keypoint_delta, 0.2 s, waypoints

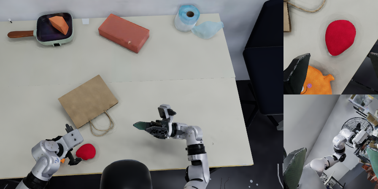R -4 775 255, -85 -51 -8, -49 75 45, 80. L -254 892 206, 30 93 22, 57 1 -82, 81. Camera 983, -1 90 44, 100 1 0

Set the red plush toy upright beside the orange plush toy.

R500500500502497498497504502 L496463496508495493505500501
